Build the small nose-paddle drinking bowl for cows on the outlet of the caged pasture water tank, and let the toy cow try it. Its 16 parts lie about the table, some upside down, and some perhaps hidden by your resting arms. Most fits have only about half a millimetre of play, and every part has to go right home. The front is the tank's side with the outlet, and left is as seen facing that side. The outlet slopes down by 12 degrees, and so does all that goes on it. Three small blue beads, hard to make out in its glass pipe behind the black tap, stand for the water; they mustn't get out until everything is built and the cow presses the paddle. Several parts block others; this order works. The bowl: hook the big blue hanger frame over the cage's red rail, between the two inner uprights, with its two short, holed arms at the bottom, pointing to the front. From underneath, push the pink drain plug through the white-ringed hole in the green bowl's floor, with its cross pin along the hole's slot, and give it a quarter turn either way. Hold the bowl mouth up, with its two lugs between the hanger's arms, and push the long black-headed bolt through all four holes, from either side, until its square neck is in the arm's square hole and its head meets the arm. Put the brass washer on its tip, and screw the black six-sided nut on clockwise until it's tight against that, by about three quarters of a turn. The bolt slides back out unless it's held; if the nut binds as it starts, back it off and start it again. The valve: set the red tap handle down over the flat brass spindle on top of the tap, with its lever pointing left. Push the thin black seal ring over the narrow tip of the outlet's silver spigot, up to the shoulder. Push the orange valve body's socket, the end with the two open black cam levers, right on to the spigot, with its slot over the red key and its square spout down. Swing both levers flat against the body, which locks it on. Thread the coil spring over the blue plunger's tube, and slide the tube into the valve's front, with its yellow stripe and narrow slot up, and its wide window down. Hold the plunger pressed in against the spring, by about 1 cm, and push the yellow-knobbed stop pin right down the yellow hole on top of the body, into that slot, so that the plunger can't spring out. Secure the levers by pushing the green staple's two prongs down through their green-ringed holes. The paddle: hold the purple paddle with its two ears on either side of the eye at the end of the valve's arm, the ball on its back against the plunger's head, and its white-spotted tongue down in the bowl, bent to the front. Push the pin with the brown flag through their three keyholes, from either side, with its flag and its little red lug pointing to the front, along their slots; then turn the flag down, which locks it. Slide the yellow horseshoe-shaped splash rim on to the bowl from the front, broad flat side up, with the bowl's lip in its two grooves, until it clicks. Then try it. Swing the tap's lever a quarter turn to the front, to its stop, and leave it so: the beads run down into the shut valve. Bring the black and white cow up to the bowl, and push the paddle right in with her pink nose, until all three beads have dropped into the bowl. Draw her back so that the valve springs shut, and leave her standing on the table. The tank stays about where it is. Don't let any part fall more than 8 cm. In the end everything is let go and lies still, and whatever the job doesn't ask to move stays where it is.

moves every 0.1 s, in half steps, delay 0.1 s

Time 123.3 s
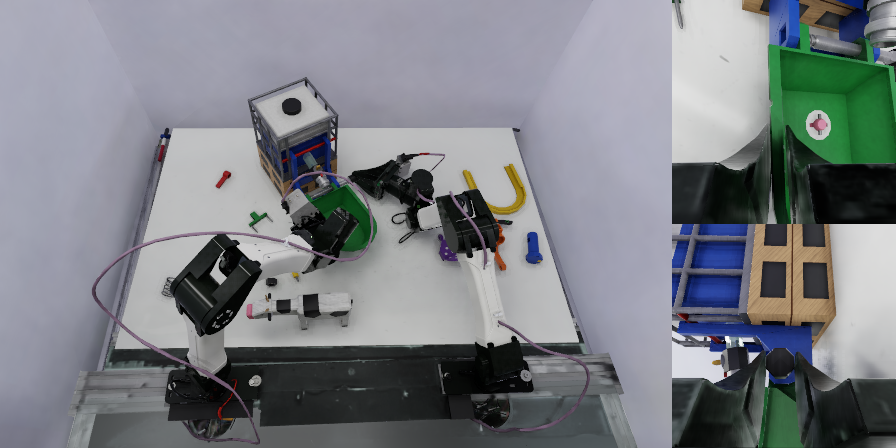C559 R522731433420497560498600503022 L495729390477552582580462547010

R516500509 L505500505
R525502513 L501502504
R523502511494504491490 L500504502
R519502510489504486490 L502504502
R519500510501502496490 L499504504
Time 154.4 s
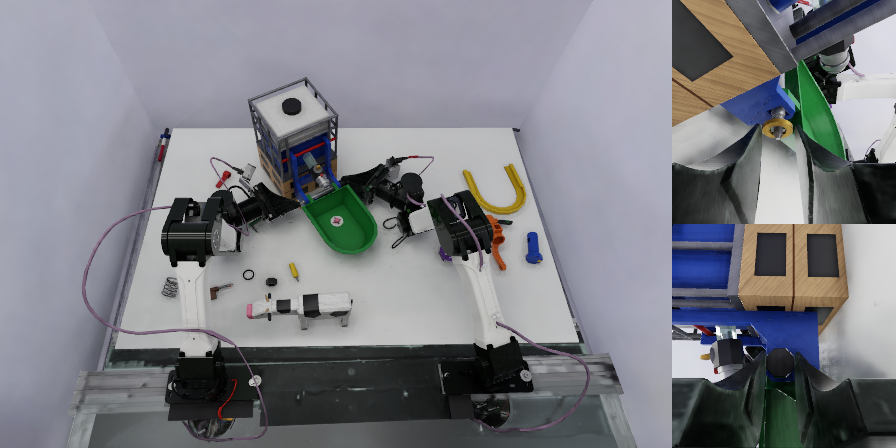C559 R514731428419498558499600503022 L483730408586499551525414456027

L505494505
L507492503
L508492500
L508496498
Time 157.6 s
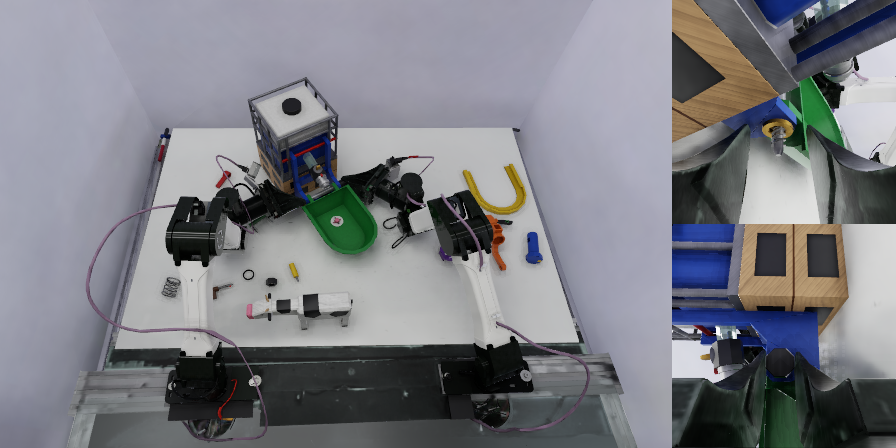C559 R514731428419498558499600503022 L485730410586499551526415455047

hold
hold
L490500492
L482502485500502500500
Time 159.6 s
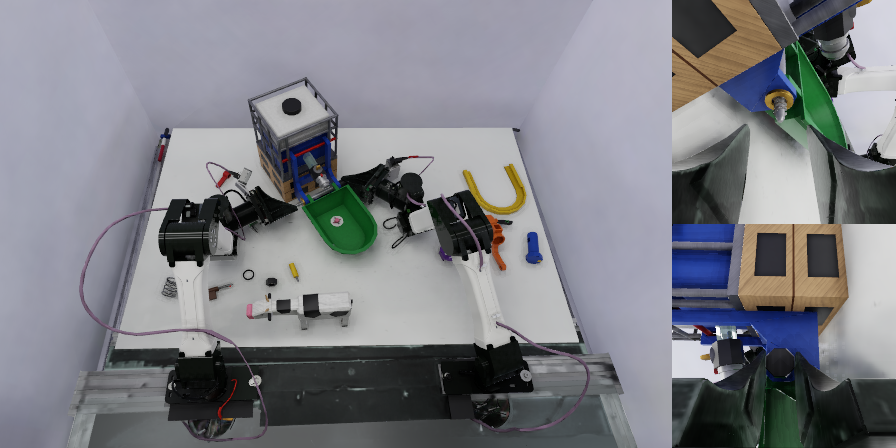C559 R514731428419498558499600503022 L479730406586498550525415453048

hold
hold
L500506500
hold
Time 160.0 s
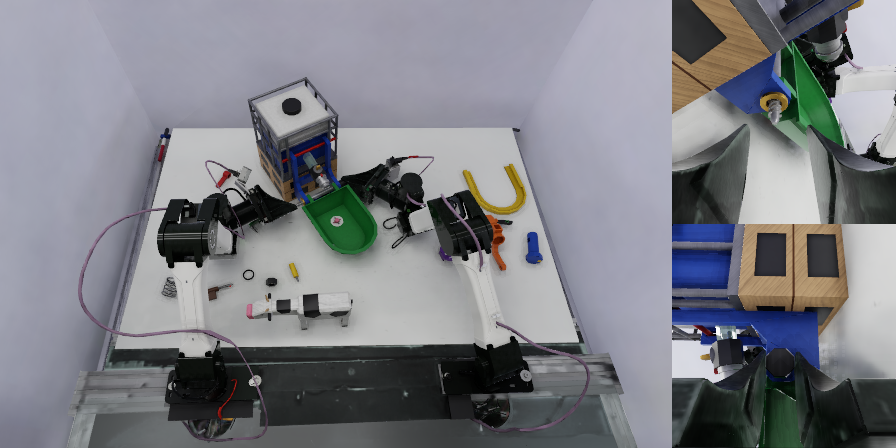C559 R514731428419498558499600503022 L479730406587498550525415453048

hold
hold
L494502483485494507500
L490500463475490516500
L488496447472486529500
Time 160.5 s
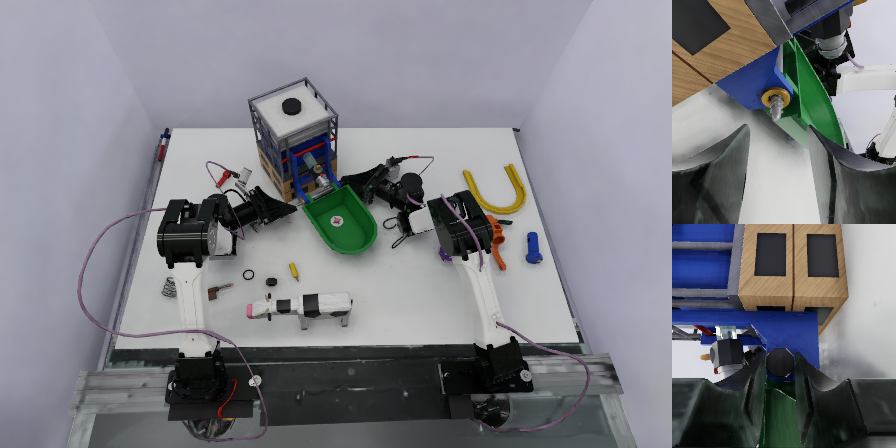C559 R514731428419498558499600503022 L479731402586504550527413460048

L489490449478484538500
L487506452484486547500
L488532447481490553500
L490550445482496557500
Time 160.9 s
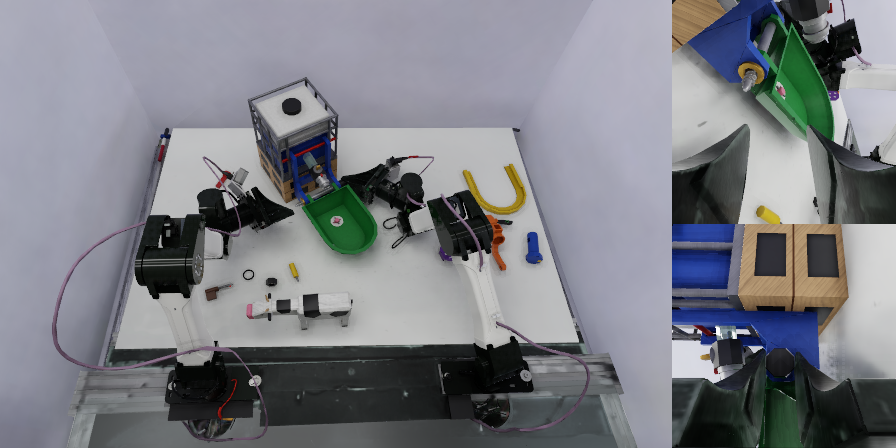C559 R514731428419498558499600503022 L476723395580520557546418465048

L495554442484502559500
L495552442488508558500
L493548442490512557500
L492540446492516557500
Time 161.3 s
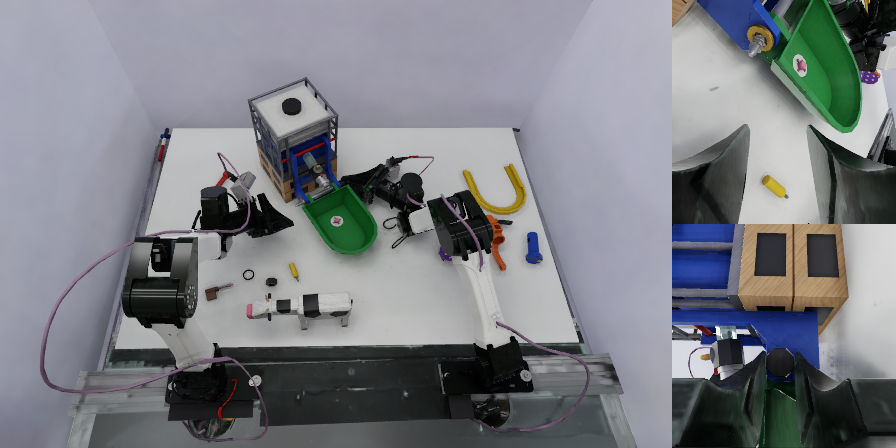C559 R514731428419498558499600503022 L476727388572542554565432466048

L491532451497518558500
L491518461500522555500
L492512465504524554500
L491510467503528552500
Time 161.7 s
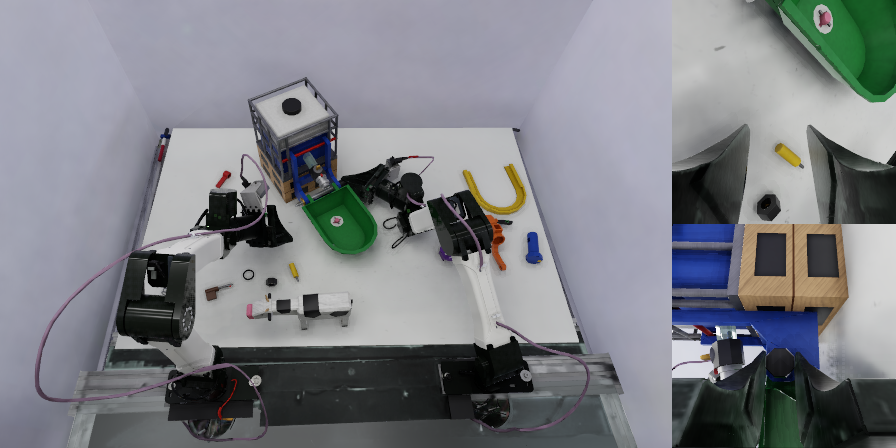C559 R514731428419498558499600503022 L475729380564560547577450460048

L490510465501530551500
L491508467501532549500
L491506467501532549500
L491504467500534547500
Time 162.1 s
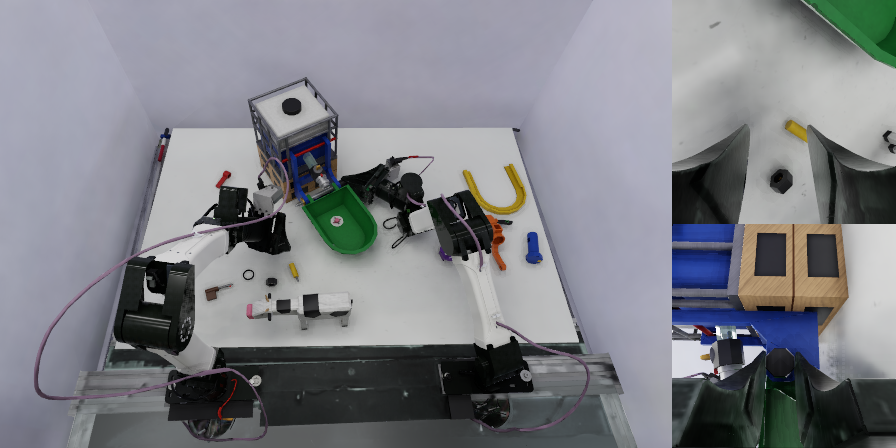C559 R514731428419498558499600503022 L474730375555573539579468448048

L491504467500536547500
L489502470500538545500
L489500470499540543500
L489500470499540543500
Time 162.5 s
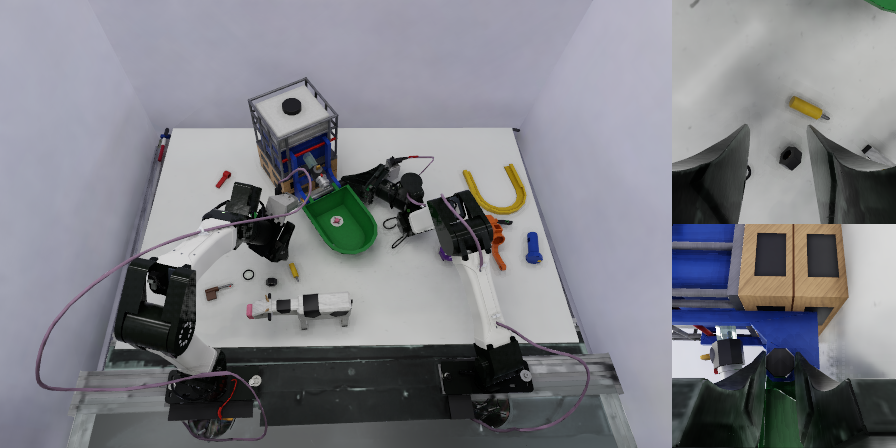C559 R514731428419498558499600503022 L473730370546584530573484434048

L490502472497540542500
L490502472495542542500
L490504472493542541500
L488508472491542541500
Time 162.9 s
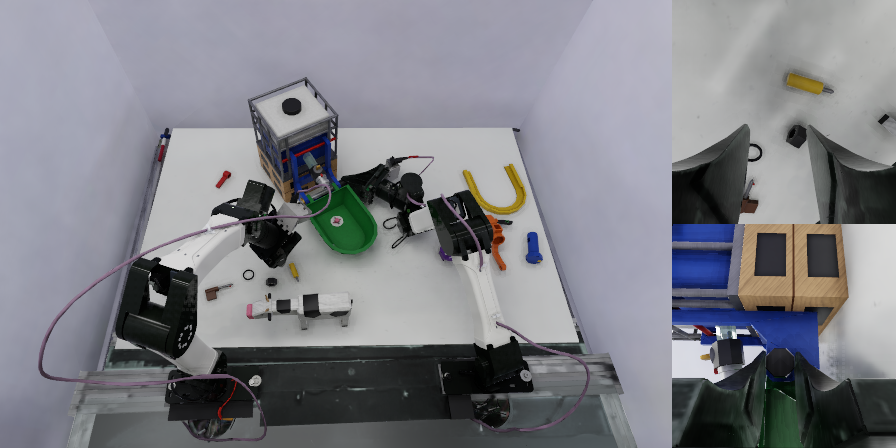C559 R514731428419498558499600503022 L472729367535591523560497420048

L487514468488542539500
L487514468486544540500
L487510470486544540500
L488508472486546540500
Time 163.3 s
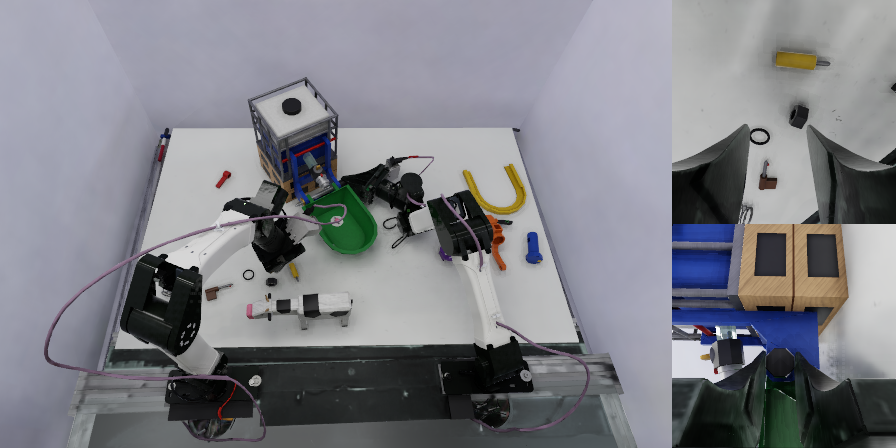C559 R514731428419498558499600503022 L471729362524596514542503409048

L488508472486544540500
L486512472484544538500
L486514474482544539500
L488520482484534530500
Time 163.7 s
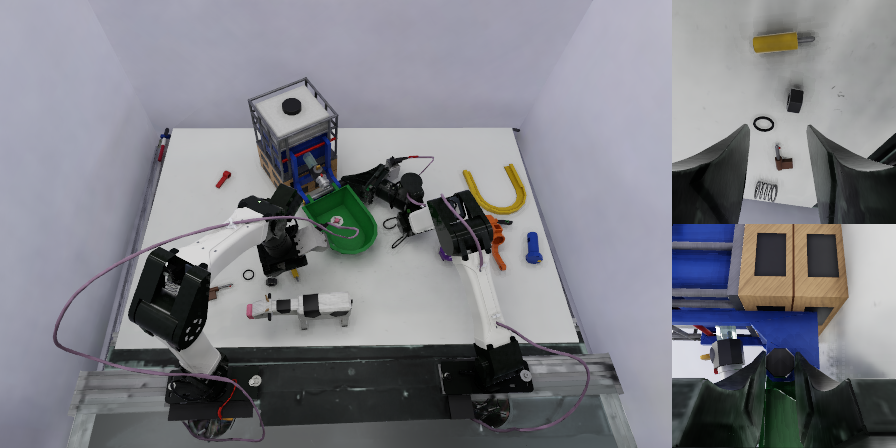C559 R514731428419498558499600503022 L471730359510599506521504402048

L491522486489524523500
L492524490491514516500
L494526491492510512500
L495532489490508512500
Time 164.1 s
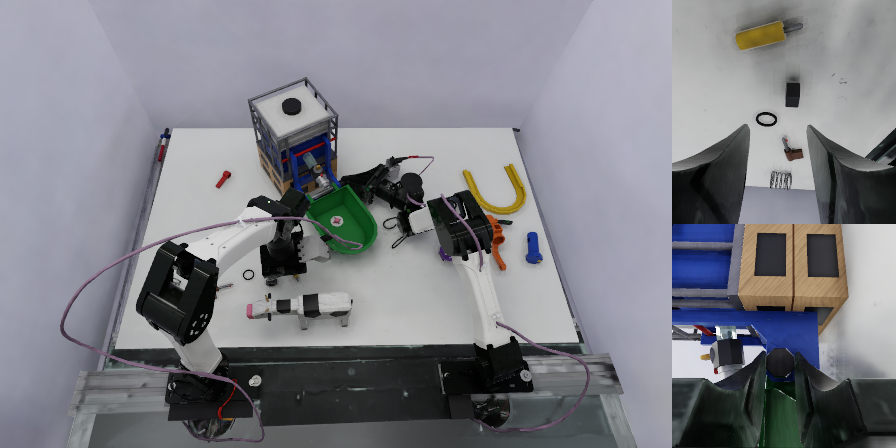C559 R514731428419498558499600503022 L470731358504600504512503401048

L497534486490506510500
L499530488492506510500
L500524492493504508500
L501520494495502507500
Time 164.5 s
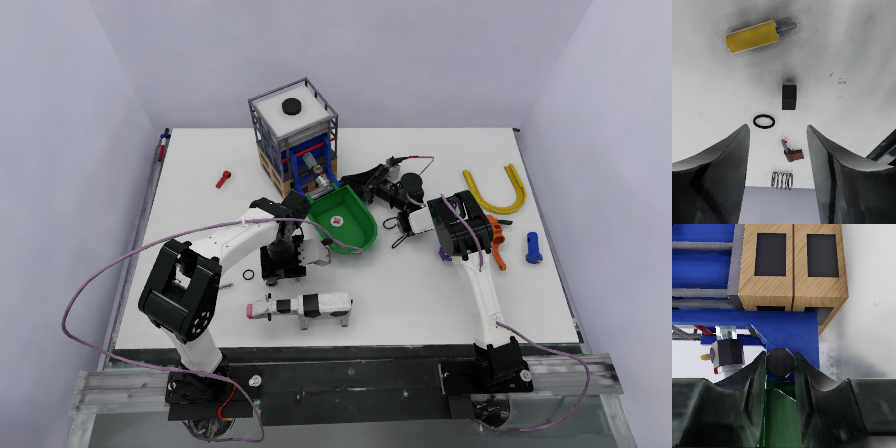C559 R514731428419498558499600503022 L469733357503600502510502400048

L501520494495502507500
L501518494493502508500
L501516494493502506500
L499510496
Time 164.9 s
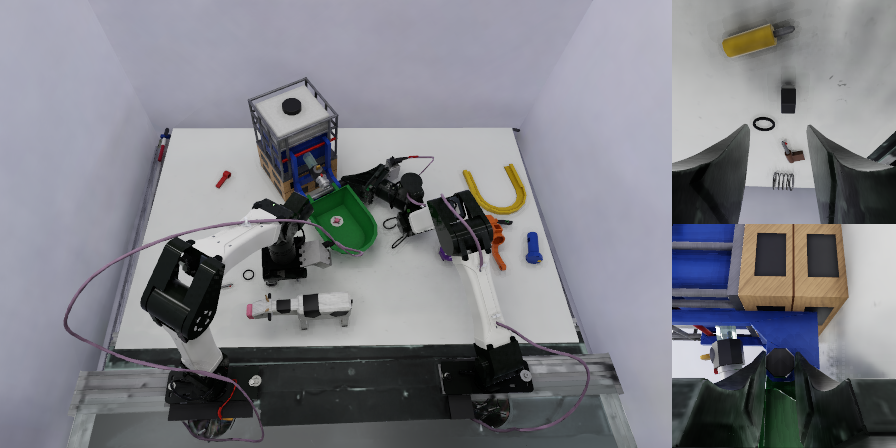C559 R514731428419498558499600503022 L470735357501600500508500400048

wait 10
L499510504
L497522507
L496530509500500502500
L494538510
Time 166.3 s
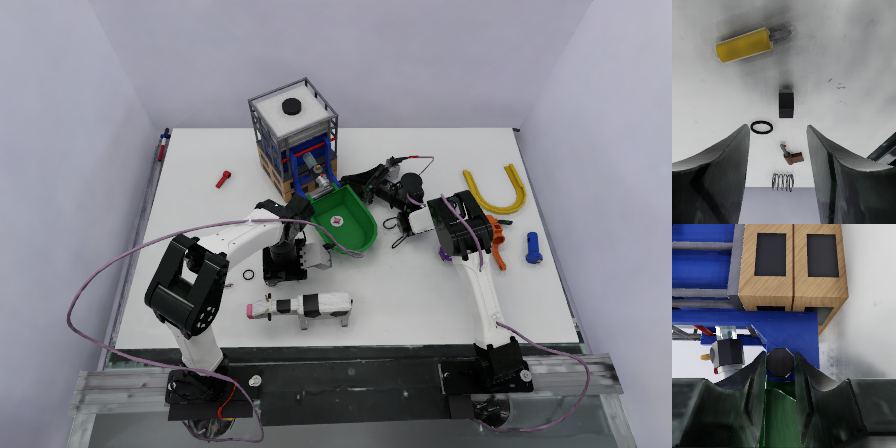C559 R514731428419498558499600503022 L470736357500600500508500400048

L494534511
L493526514
L492514518
L492506520
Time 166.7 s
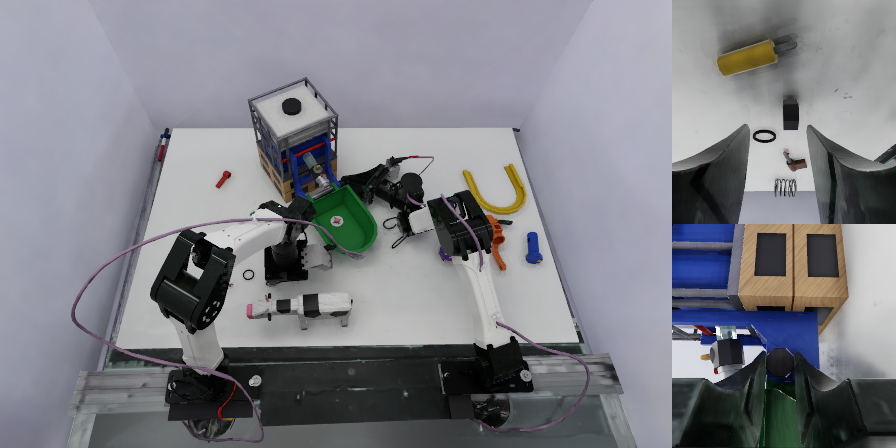C559 R514731428419498558499600503022 L469739358499600498508498400048

L495502526
L496500530
L495496522
L492494512
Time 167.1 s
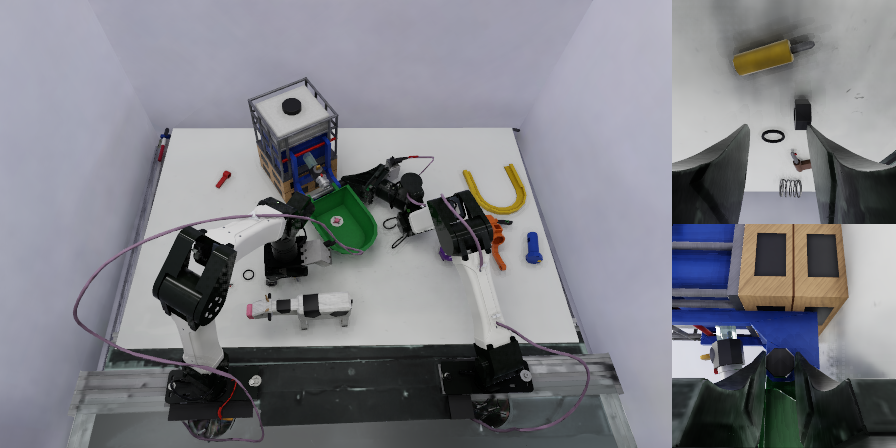C559 R514731428419498558499600503022 L470739362500600500508500400048

L496486493
L500480480
L498482480
L497484486
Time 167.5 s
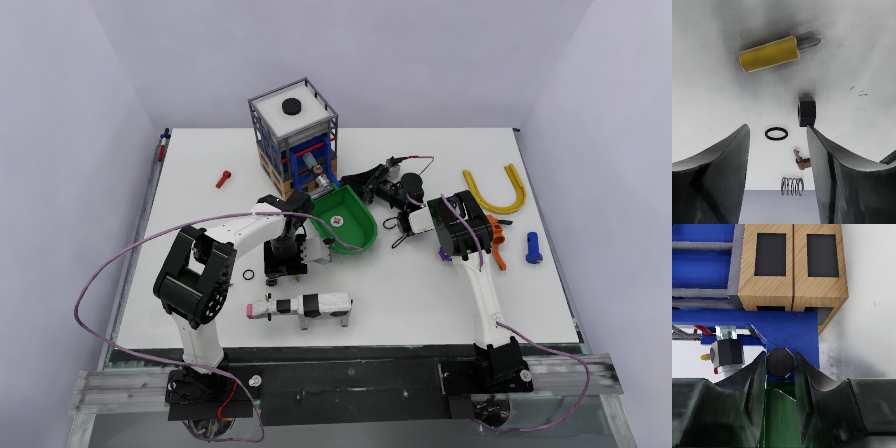C559 R514731428419498558499600503022 L469738361499600499507499400048

L498488490
L498492492
L498492492
L498494492
L499494494
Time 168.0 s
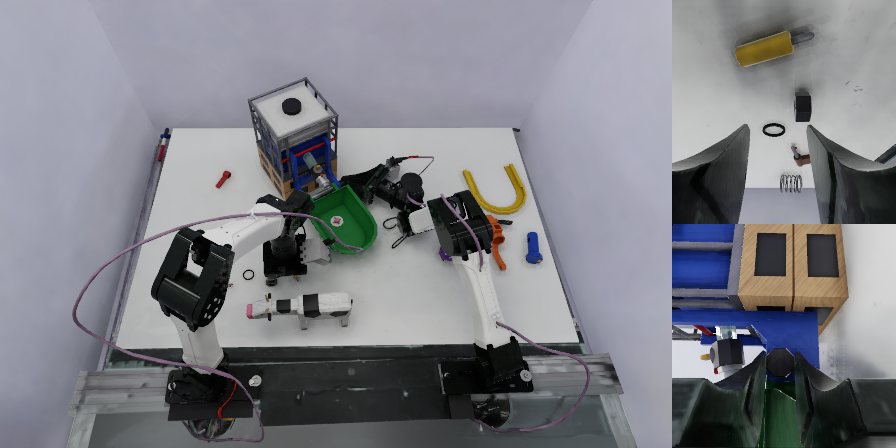C559 R514731428419498558499600503022 L469736361499600499508499400048

L499498494
L497502495
L497504495
L497504497
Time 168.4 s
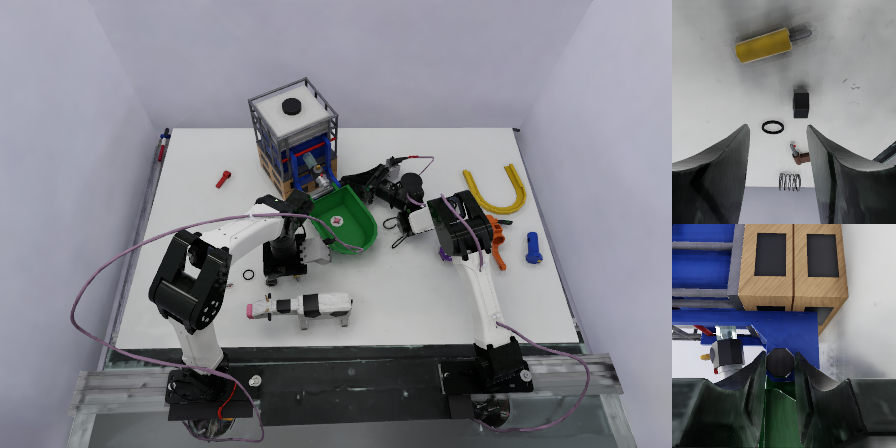C559 R514731428419498558499600503022 L469736360499600500508500400048

hold
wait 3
L501506494500498500500
L499510486500494502500
L499510486
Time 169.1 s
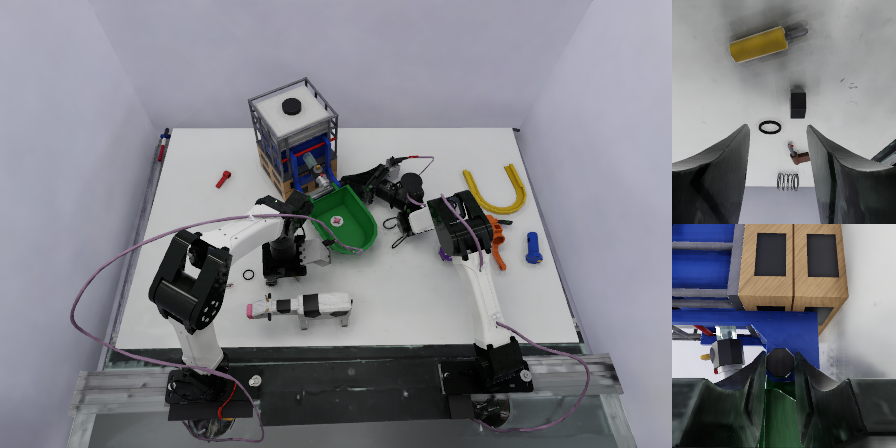C559 R514731428419498558499600503022 L468737358498600498509498400048

L501510494
L505510503
L506512507
L506514509505500497500
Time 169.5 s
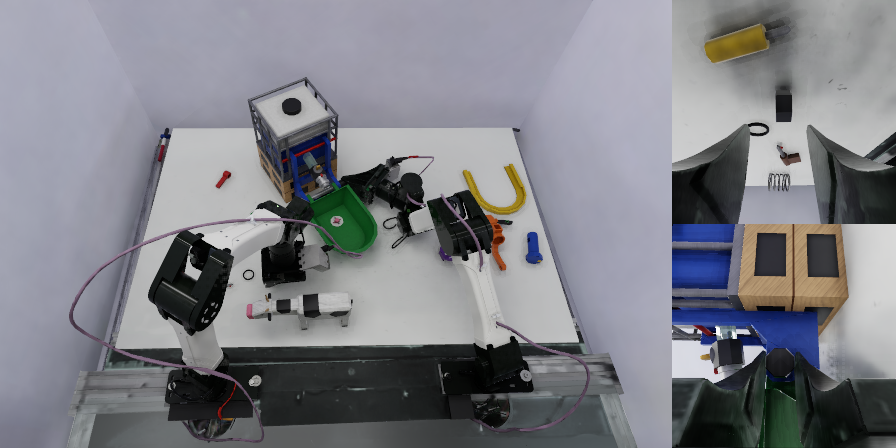C559 R514731428419498558499600503022 L468739356497600497510497401048

L507516511505500497500
L507520511
L507514511
L507510511
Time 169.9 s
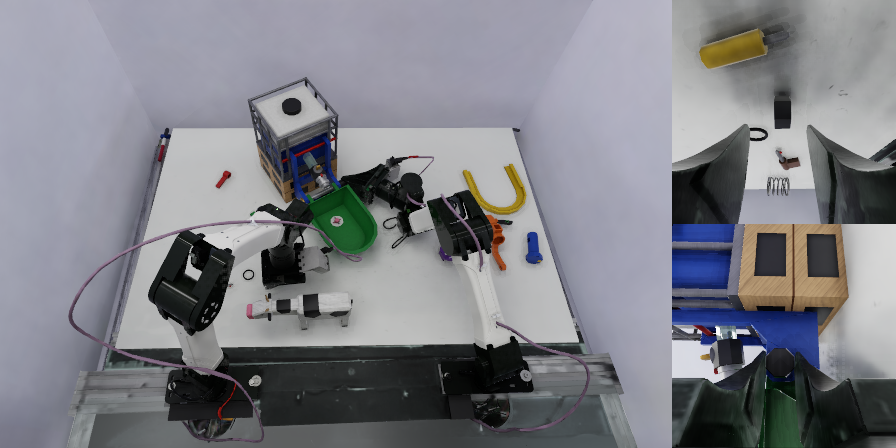C559 R514731428419498558499600503022 L468740356497600498511498401048

L507508511
L506508509
L506508509
L504508507
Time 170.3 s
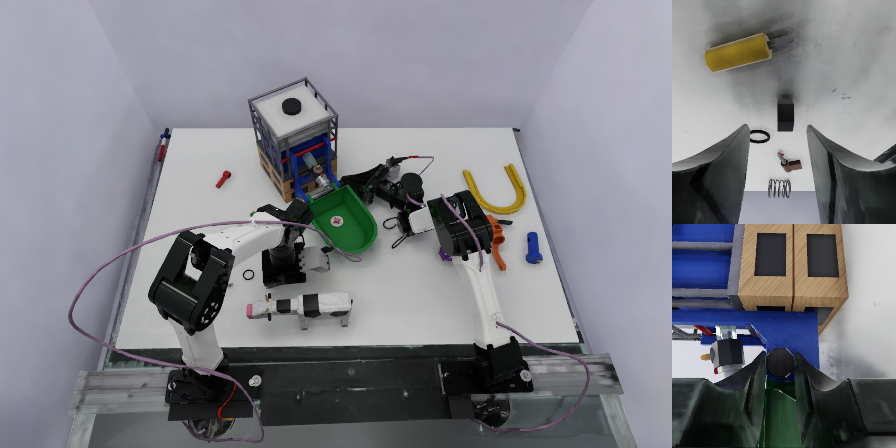C559 R514731428419498558499600503022 L468740357498600499511499401048

L503506503
L500506502
L500506500
L500504498
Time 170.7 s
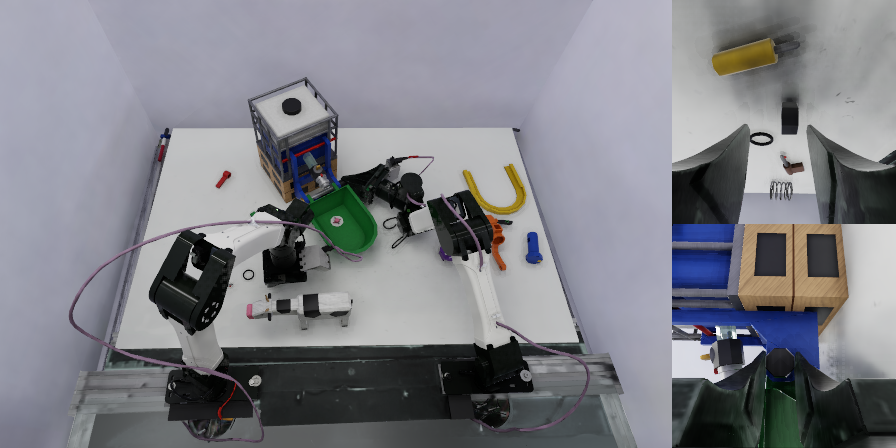C559 R514731428419498558499600503022 L469741357498600499511500401048

hold
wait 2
L501498506
L500500510500500498500
L502498516
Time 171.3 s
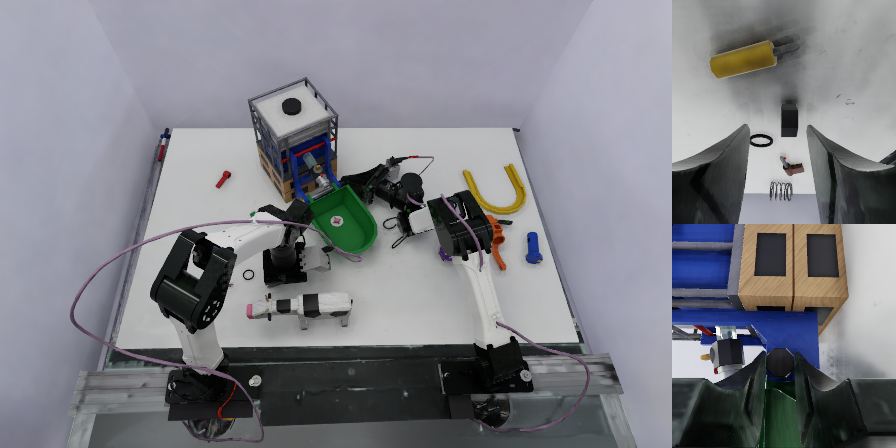C559 R514731428419498558499600503022 L468742357498600499511499401048

L503496522
L504490528
L503486530
L498484529
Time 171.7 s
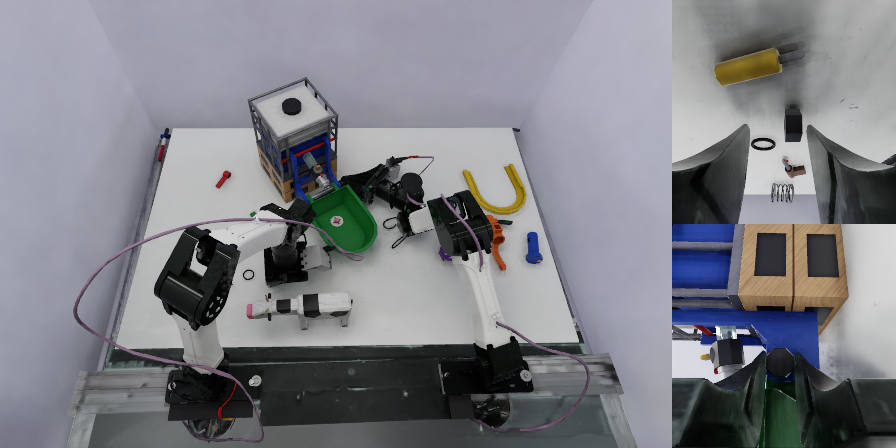C559 R514731428419498558499600503022 L469742359498600499510499401048

L496486528
L495488522
L494490520
L492490520
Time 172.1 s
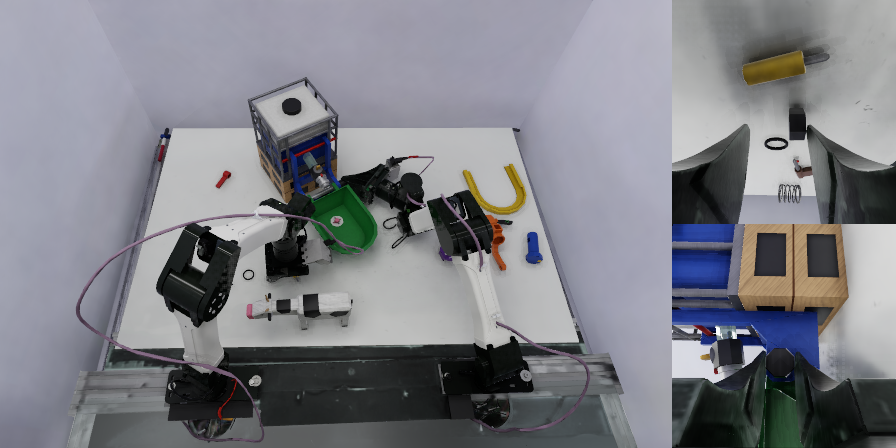C559 R514731428419498558499600503022 L470741362499600500511500401048

L494490518
L495490515
L494490510
L495490507
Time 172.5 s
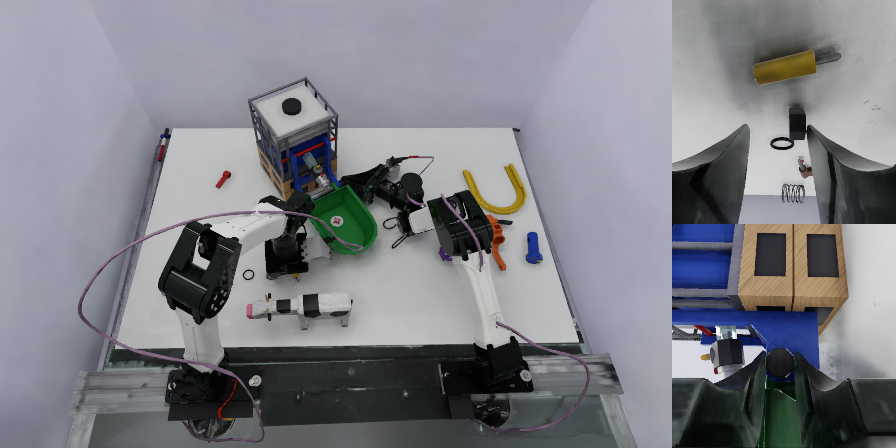C559 R514731428419498558499600503022 L469741364499600500511500401048

L495490507
L495490507
L495492505
L496496501
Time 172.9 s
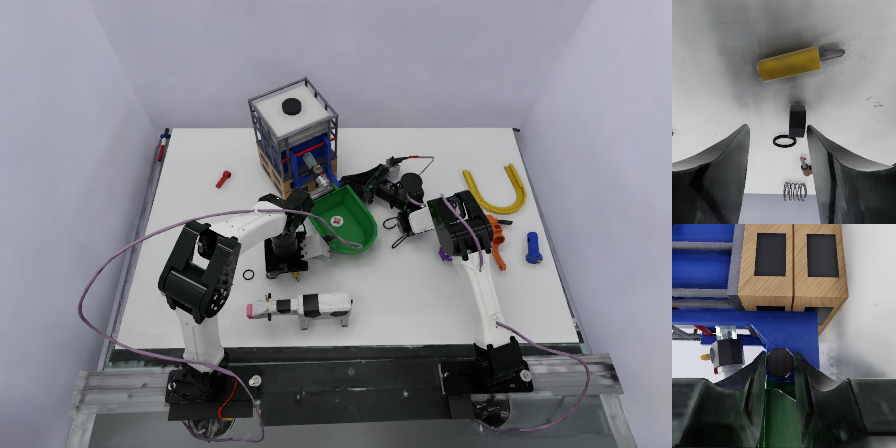C559 R514731428419498558499600503022 L469740365499600500510501401048

hold
hold
hold
hold
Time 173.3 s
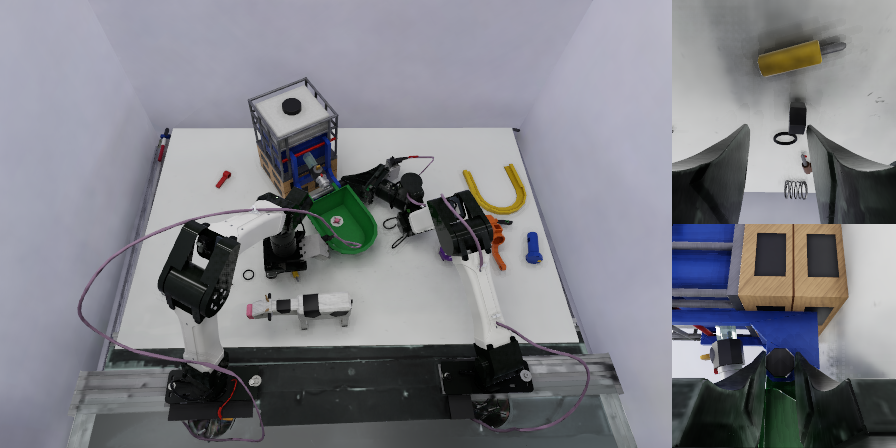C559 R514731428419498558499600503022 L468740365499600499510500400048

hold
L503490495
L502480491
L500468492500494500500
L501454494500490500500
L501458496500476500500
L499468494498460502500
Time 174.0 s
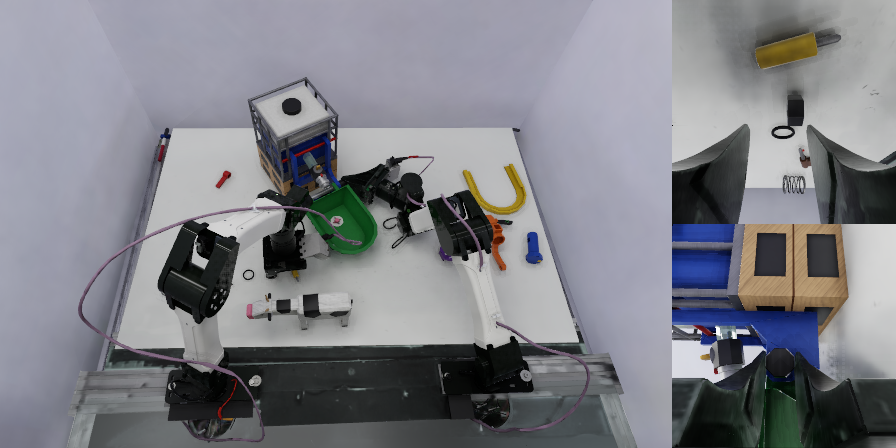C559 R514731428419498558499600503022 L468737365498600498512498401048

L496480491495448503500
L494490491493442506500
L494498491489440507500
L495506487487438507500
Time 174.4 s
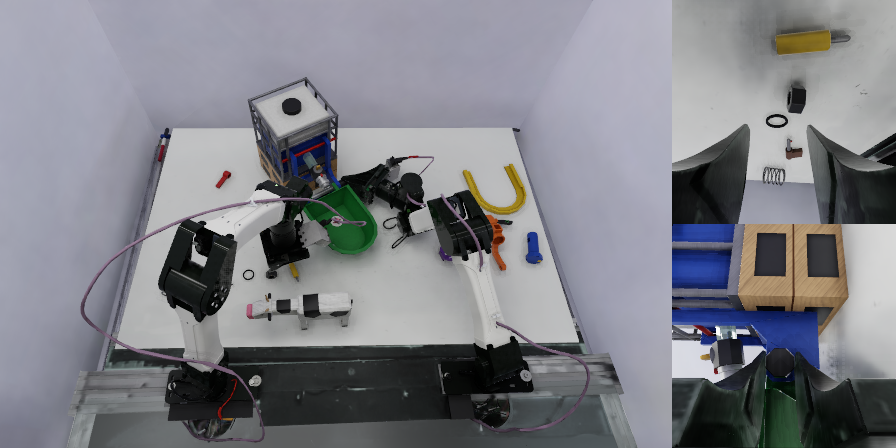C559 R514731428419498558499600503022 L468734365497600497534498406048

L497504486487438507500
L497502486489438505500
L497500488489438507500
L497500488489438507500
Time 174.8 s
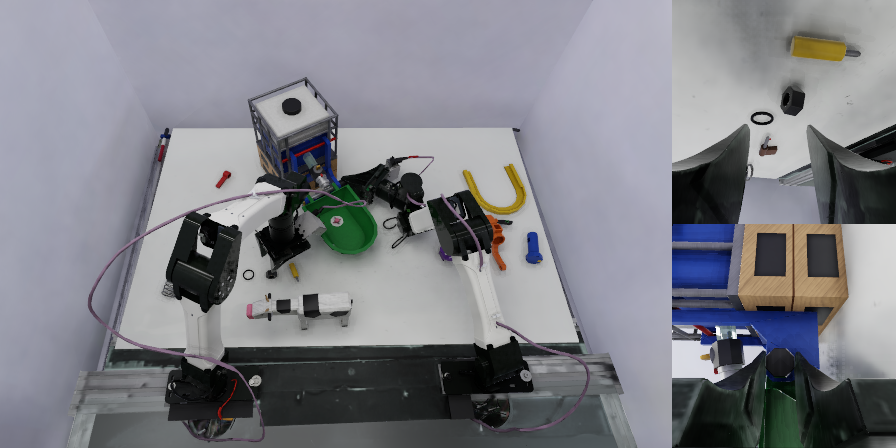C559 R514731428419498558499600503022 L468735365496600491558495419048

L497500488489438507500
L499500486489438507500
L499500486489438507500
L499500488489438507500
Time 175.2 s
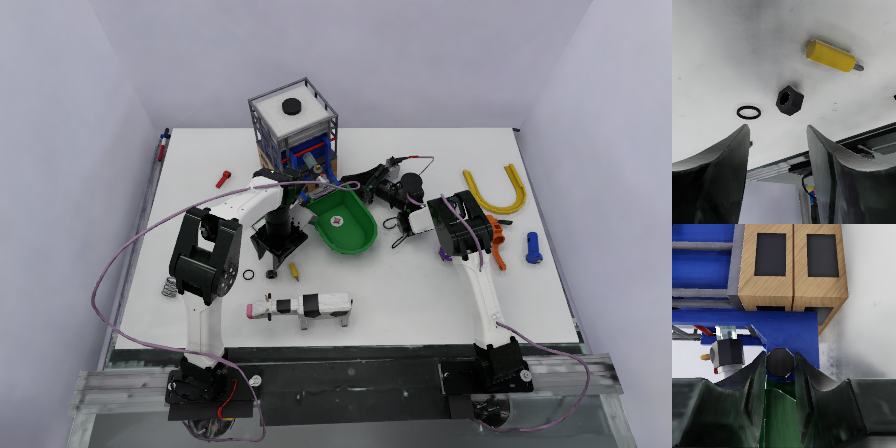C559 R514731428419498558499600503022 L467735365497599486578494438048

L500500490490438508500
L500500492488438509500
L500500492488438509500
L500500492487438507500
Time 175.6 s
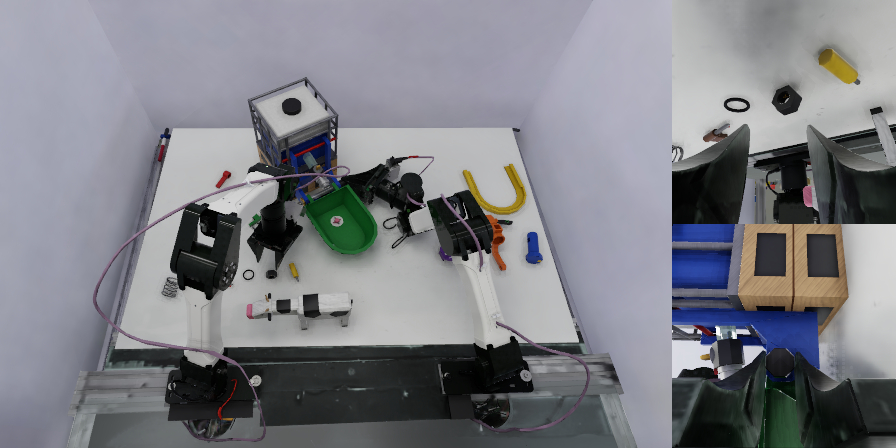C559 R514731428419498558499600503022 L466735366498598481592495462048

L499500488487438507500
L502500489487438507500
L502500491488438509500
L502500491488438509500
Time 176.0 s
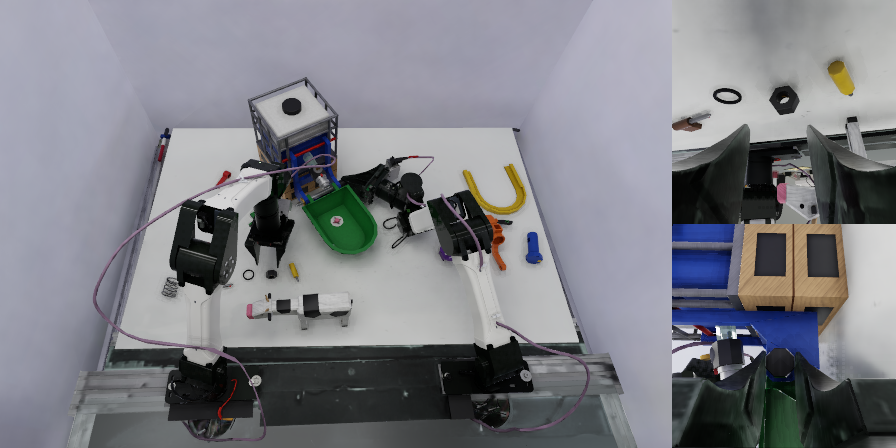C559 R514731428419498558499600503022 L466735365501597477599496489048

L502500491491454506500
L504500491493470504500
L504500491495484503500
L504500491495490503500
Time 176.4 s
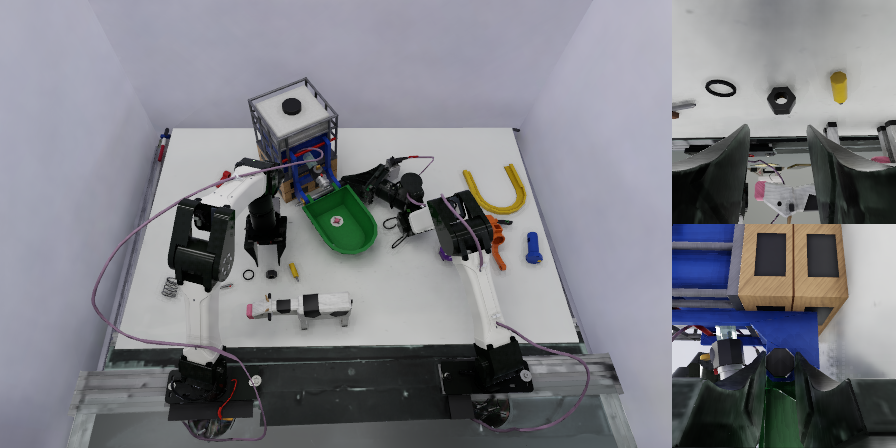C559 R514731428419498558499600503022 L466735365504597475600498506048

L502500491495494503500
L502500491497494503500
L503500493
L501500496
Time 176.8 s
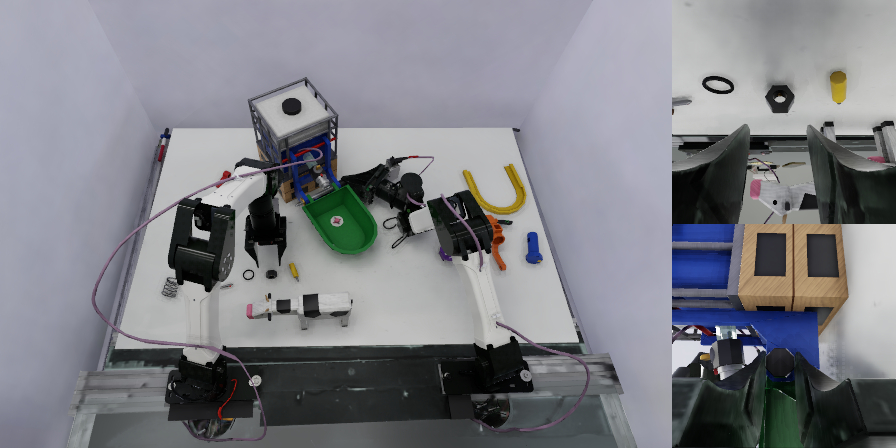C559 R514731428419498558499600503022 L466735365503597474600499509048

L501500496
hold
hold
hold
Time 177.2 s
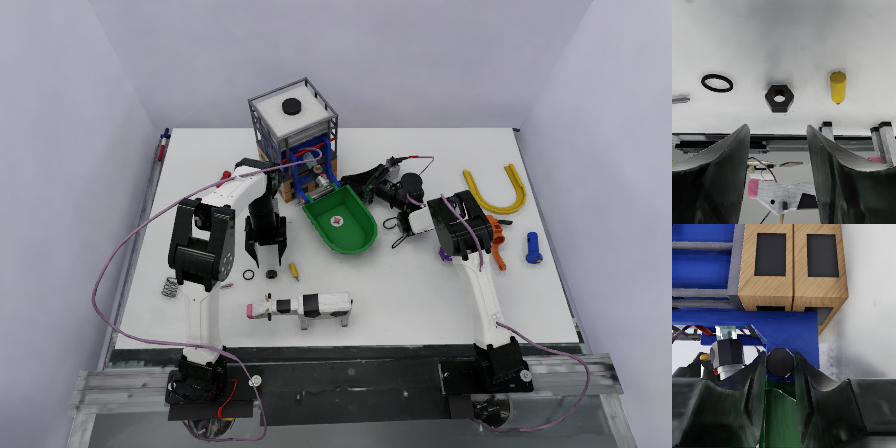C559 R514731428419498558499600503022 L466735365503596474600499510048

L501516494
L502528489500504502500
L501536487
L505536495
L506532501506502501500
L505530505506502501500
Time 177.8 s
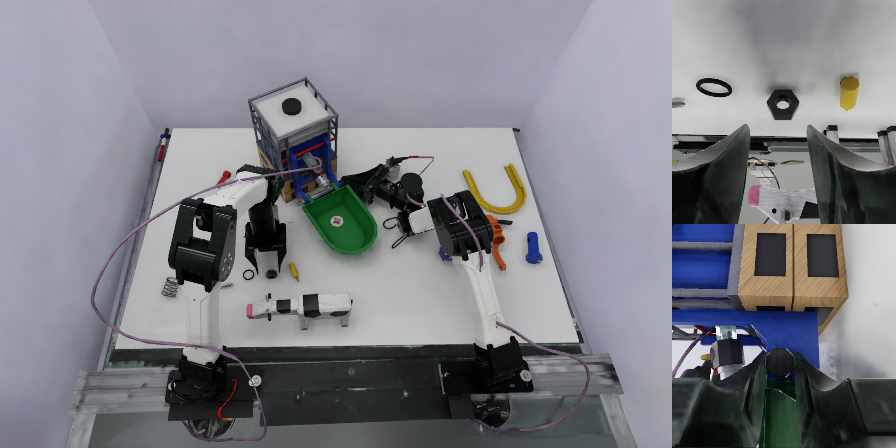C559 R514731428419498558499600503022 L465739362502596471600500509048

L505524505
L505524505
L505526503
L504530499
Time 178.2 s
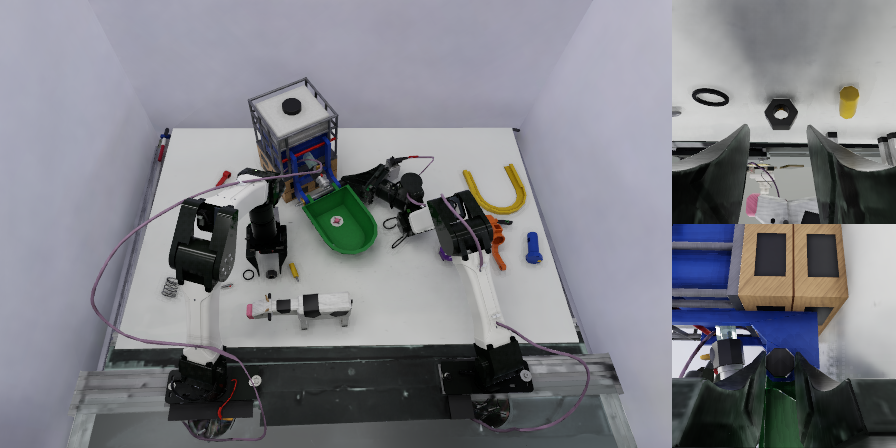C559 R514731428419498558499600503022 L466741361503596472600500510048

L504528501
L503522503
L503516505
L503512503
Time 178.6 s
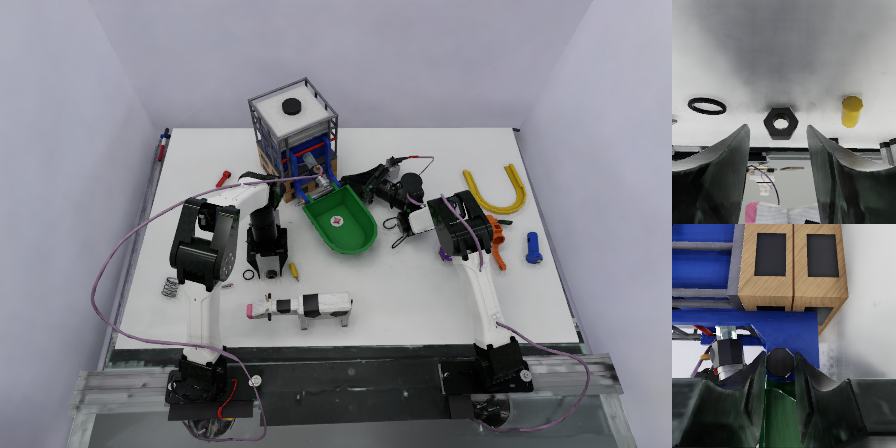C559 R514731428419498558499600503022 L466743361503596473600500510048

L503512503
L502512502
L500510502
L500506502
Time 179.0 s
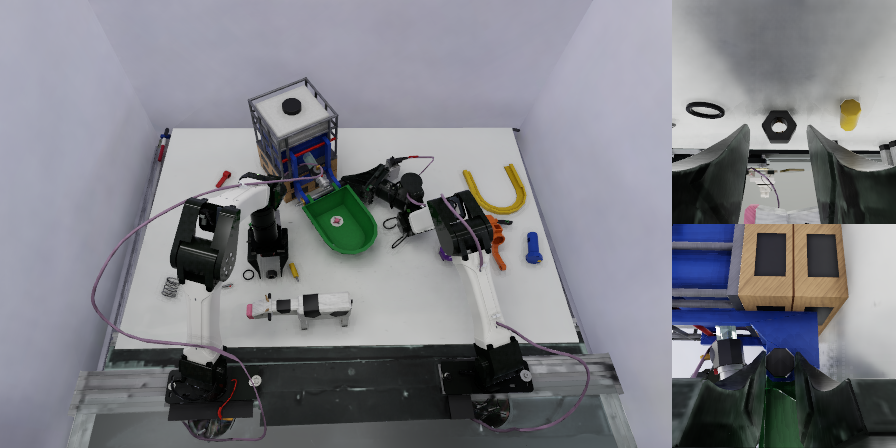C559 R514731428419498558499600503022 L466744361503596473600500509048

L498504502
hold
hold
hold
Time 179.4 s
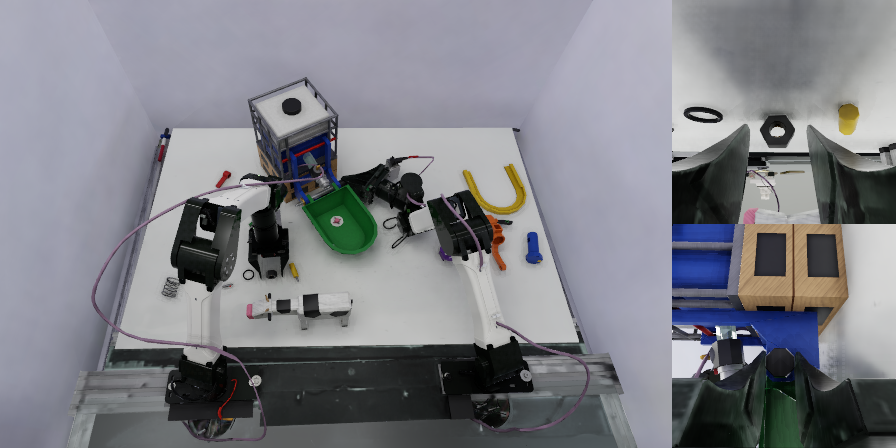C559 R514731428419498558499600503022 L466744362503596474600500509048

L498500498500500500460
L498500498500500500460
L500498498500500500465
L500498500500500500473
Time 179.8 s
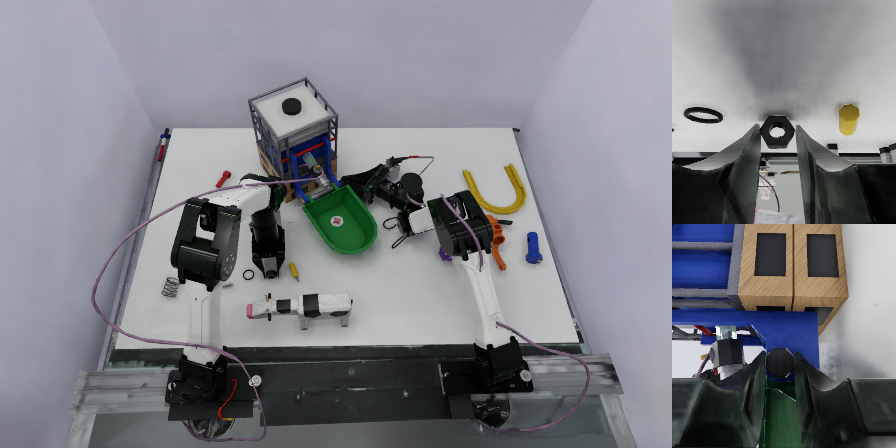C559 R514731428419498558499600503022 L466744361503596474600500509028

L500498500500500500473
L500498500500500500473
L500492500
L500486500
L500472500
L500460498
L500460500
L501462504
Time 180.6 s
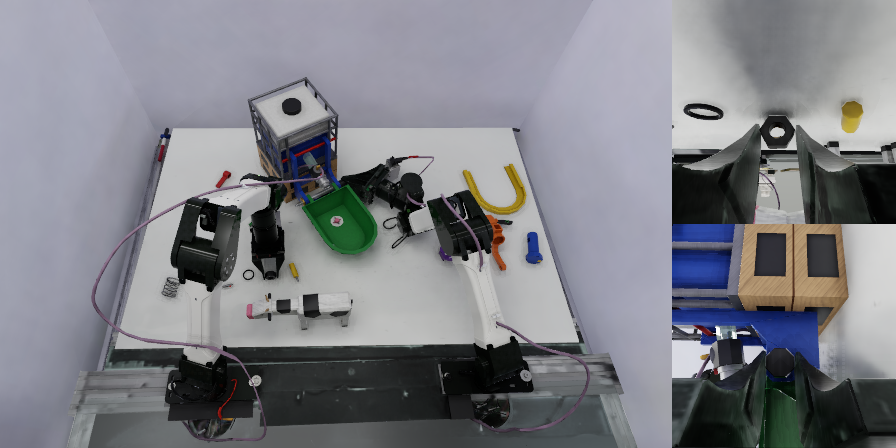C559 R514731428419498558499600503022 L466743360502596472600501509028

L502468508
L502470508
L502470510506500499490
L503472512506500499490
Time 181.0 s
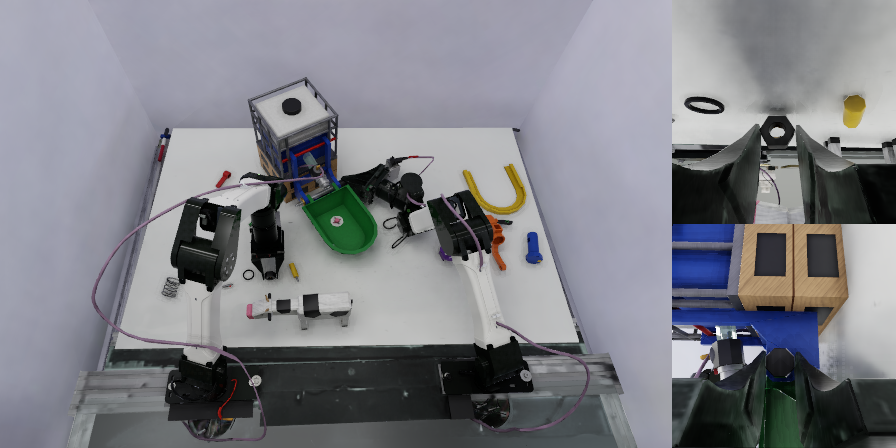C559 R514731428419498558499600503022 L466743360502596471600501509028

L502474510506500499490
L501480506
L500490500
hold
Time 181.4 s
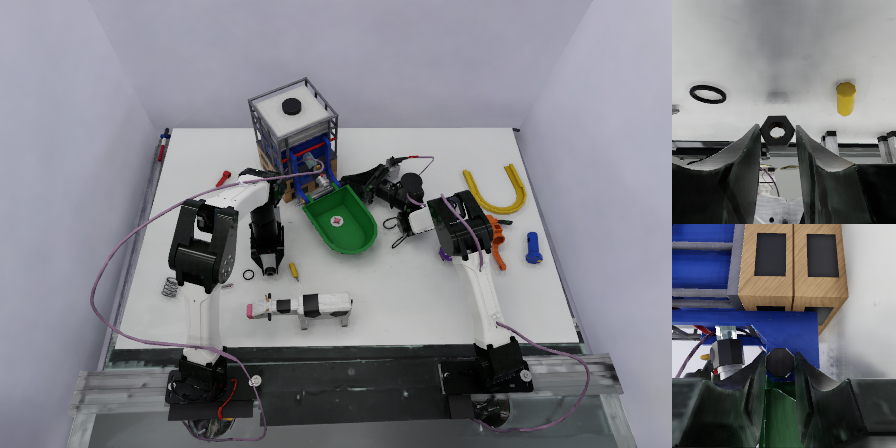C559 R514731428419498558499600503022 L466739361502596474600500509028

hold
L500504502
L500504502
L500504502
L500504500
L500504500
L500504500
L500504500
L500504500
L501502514516506497490
L500500527532510495490
L500496537545514492490
L499488543554516492490
